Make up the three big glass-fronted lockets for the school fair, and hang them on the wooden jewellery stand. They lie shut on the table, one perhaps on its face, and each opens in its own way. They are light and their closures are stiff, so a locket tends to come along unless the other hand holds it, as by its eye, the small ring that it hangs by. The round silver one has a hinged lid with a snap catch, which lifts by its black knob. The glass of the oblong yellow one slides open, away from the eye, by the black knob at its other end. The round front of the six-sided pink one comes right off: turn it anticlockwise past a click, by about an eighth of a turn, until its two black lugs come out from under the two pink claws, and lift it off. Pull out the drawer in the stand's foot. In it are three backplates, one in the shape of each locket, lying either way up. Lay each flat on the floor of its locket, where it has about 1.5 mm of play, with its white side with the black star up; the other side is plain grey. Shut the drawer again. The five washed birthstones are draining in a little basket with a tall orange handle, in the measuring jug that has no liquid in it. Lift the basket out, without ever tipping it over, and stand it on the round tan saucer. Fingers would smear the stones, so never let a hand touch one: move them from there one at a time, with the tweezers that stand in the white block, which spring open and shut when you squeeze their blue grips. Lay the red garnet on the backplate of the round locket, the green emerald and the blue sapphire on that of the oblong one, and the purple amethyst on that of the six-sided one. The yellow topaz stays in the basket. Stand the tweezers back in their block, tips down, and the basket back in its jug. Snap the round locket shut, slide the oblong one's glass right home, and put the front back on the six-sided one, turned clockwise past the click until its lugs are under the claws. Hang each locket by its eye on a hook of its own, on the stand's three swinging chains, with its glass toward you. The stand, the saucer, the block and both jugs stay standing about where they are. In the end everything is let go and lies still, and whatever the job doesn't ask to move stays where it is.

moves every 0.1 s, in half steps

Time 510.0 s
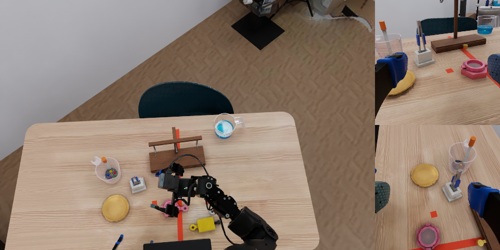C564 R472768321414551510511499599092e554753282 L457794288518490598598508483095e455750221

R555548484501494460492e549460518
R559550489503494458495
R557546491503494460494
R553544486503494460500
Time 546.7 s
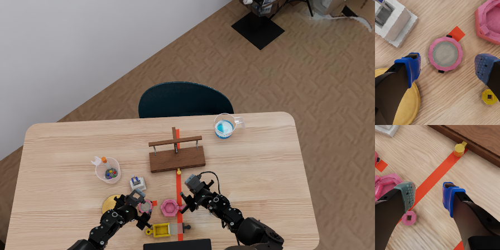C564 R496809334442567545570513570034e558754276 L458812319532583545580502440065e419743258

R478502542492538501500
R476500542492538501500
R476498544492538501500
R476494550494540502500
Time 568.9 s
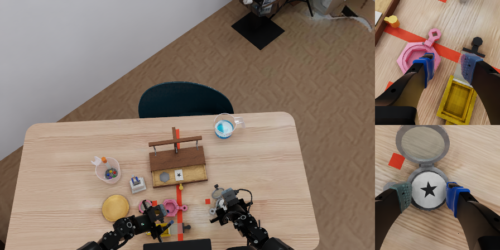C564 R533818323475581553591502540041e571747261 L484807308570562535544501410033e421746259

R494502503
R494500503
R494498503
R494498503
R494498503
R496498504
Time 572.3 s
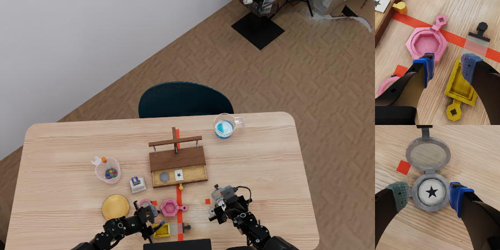C564 R531812324475581553591502541049e573745261 L476808307570562535544501410033e418743258

R468432523506506502500
R461438529506506502500
R455442534506508502500
R449446538508508505500
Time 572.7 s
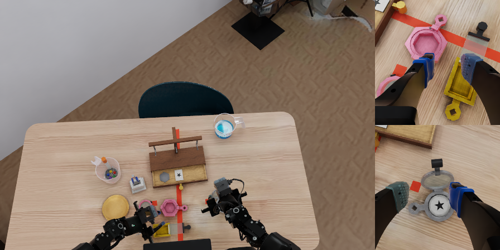C564 R525801329478580556593500536049e571746263 L476808307570562535544501410033e418743258

R436460543509510507500
R434476545508512505500
R432482543505510506500
R432490545507510507495
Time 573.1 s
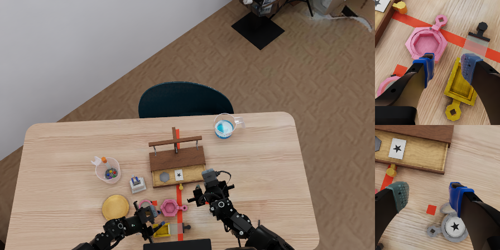C564 R515797337481576562596500529048e563752269 L476808307570562536544501410033e418743258

R430496548508512505495e424542526
R428502542506512504500e416540521
R428512540505512508500
R433526539503512508500
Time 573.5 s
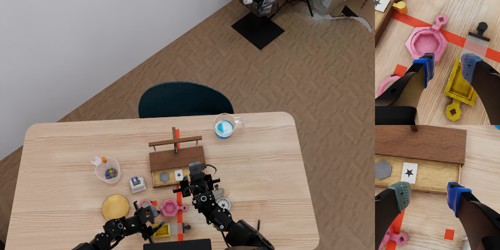C564 R503799346485573567598500522044e549758274 L476808307570562536544501410033e418743258

R439530537503512506500
R445542530504508504500
R454550524502506504500e423510506
R465554515500506504500e429506504
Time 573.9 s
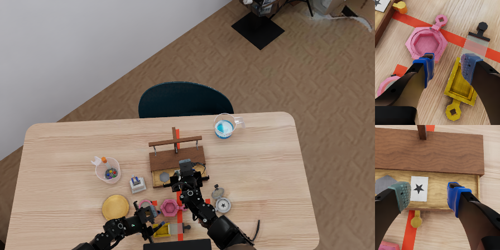C564 R496807352488570570599500517044e536760277 L476808307570562536544501410033e418743258

R471536508498506506500
R478532502
R485528509500502502500
R492528505
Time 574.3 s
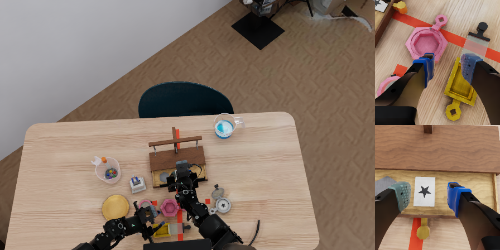C564 R492814353489570570599500516044e529760278 L476808307570562536544501410033e418743258

R490522503
R492516503500504502500
R494514503
R492514501
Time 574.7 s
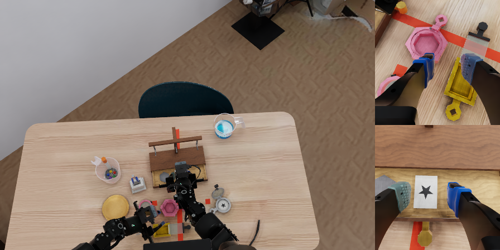C564 R492817354489570570599500515044e526759280 L476808307570562536544501410033e418743258

R494514503
R494514503
R494508502
R494502502
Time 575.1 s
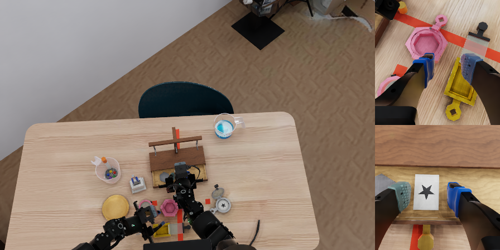C564 R491820354490570570599500515044e523758282 L476808307570562536544501410033e418743258

R496500500
hold
hold
hold
hold
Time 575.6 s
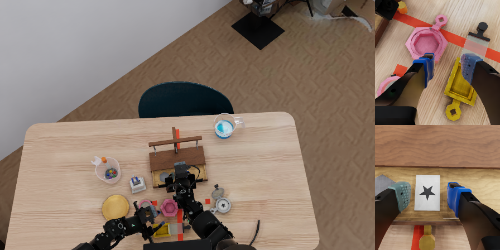C564 R491820354489570570599501514044e523758282 L476808307570562536544501410033e418743258

hold
R498504498500502502500
R498508498
R498512496
R498512500
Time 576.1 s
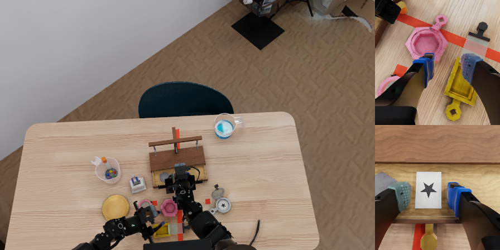C564 R491821354489570570599502513044e522758282 L476808307570562536544501410033e418743258

R500506502500500502495
R500502502500500502495
R500502500498500500490
R502502500498500500490
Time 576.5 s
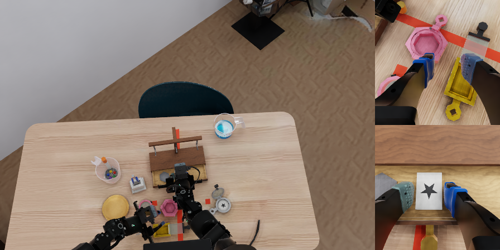C564 R490821354489570571599503513035e521757283 L476808307570562536544501410033e418743258

R500502500498500500490
R502502498500500500490
R502502498500500500490
R502502500500500500495
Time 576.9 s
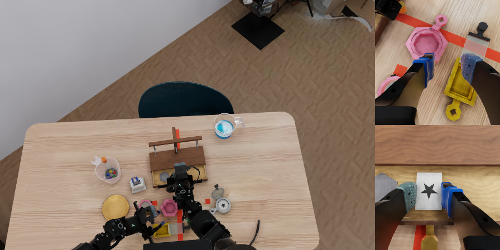C564 R490821354489570571599503513030e521757283 L476808307570562536544501410033e418743258

R500502500500500500495
R502480498498500498495
R504458496498500498505
R504464500
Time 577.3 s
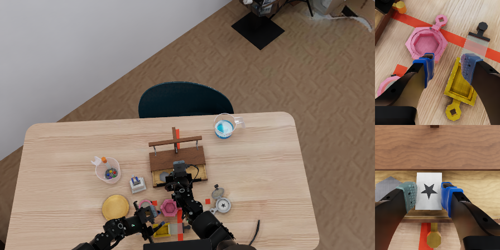C564 R489816354488571570599504513030e524758281 L476808307570562536544501410033e418743258

R508490499
R508504497
R504504496
R504502498
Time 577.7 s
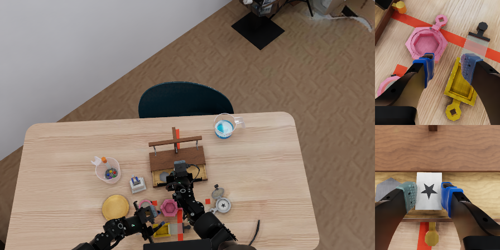C564 R490816354488571570599503513030e525759280 L476808307570562536544501410033e418743258

hold
hold
hold
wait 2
R495494486500488500500 L470500498
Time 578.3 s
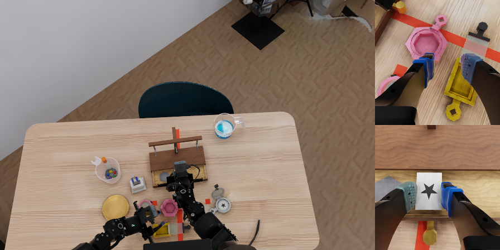C564 R491817354489571570599503513030e525759280 L476808307570562536544501410033e418743258

R490486473500478500500 L440500495
R489486465500472500500 L416504495
R493490463500472500500 L412506497
R493492463500472500500 L416502499
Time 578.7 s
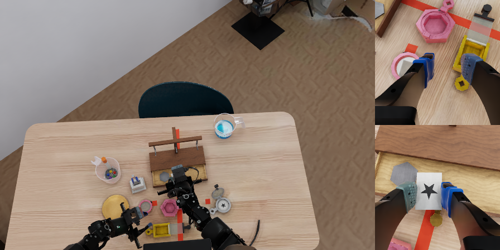C564 R488814348477570567595503530030e532761276 L465807306571561535544501410033e415738257

R493492463500472500500 L416502501
R489492457500466500500 L443500505
R488494449500462498500 L473500506
R488496445500460498500 L498498504
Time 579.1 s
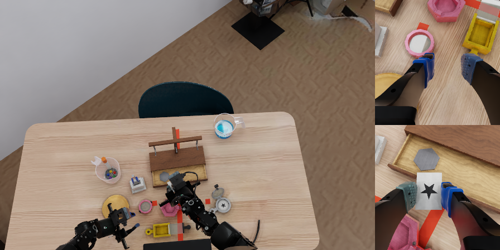C564 R484812339460570559584503554030e540761273 L454807305569563536545501411033e413735257

R488498445500458500500
R488500447500460500500 Le497494514
R490500449500460498500 Le497492516
R486498451500458498500e531488509 L498498504
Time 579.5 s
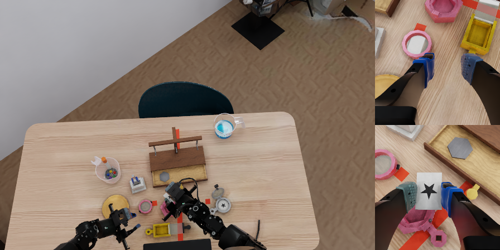C564 R481812327445570545566503575030e547760272 L454807305570563535544501410033e413735258

R488496453500460500500 L495496508
R487494457502460500500
R487494459502460500500
R486496455502458500500
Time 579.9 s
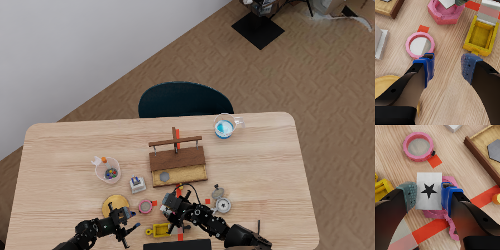C564 R478812316434570527542504591030e551758274 L454807306570562535544501410033e413735258

R486494457502460500500
R486494457502460500500
R484494457502458502500
R485496461502462500500
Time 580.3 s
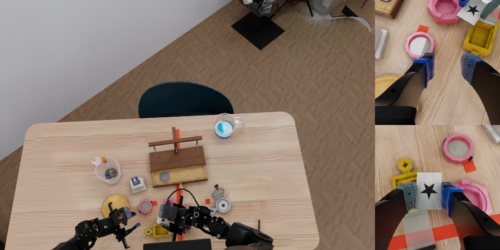C564 R475812305429570508514504599030e552757276 L454807306570562535544501410033e413735259

R486498471502470500500
R488498477502476500500
R493498489502486500500
R490502495502490502500
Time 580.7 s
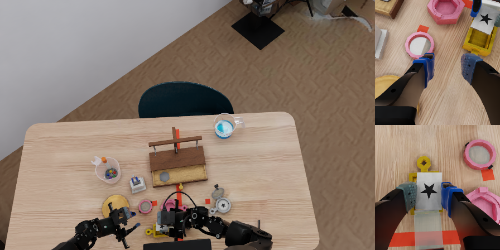C564 R474812300429570498500503600030e552756277 L454807306570562535544501410033e413735259

R492508497502492502500
R492512495500494500500
R492510497500494500500
R492508497500494502500
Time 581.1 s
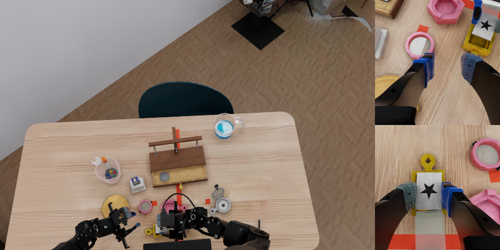C564 R473815299429570495496503600030e550757278 L454807306570562535544501410033e413735259

R492508497502494502500
R494506500502494500500
R494502502
R494496505
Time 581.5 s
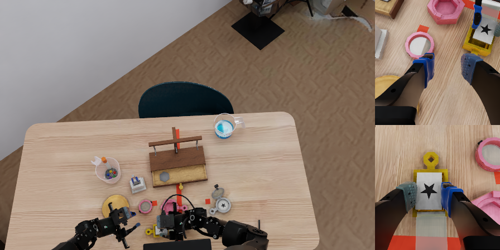C564 R473817298429570493494503600030e549757278 L454807306570562535544501410033e413735259

R496496506
R496496504
R496496504
R496496504
R498498502
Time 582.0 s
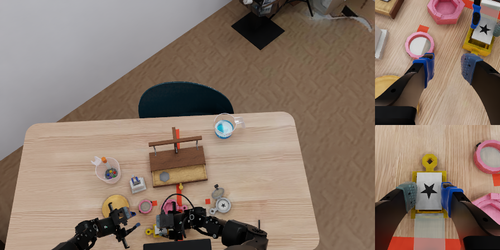C564 R473816299429570493493502600030e549757279 L454807306570562535544501410033e413735259

hold
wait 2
R500504500
R502510498500498500500
R502512498500496500500
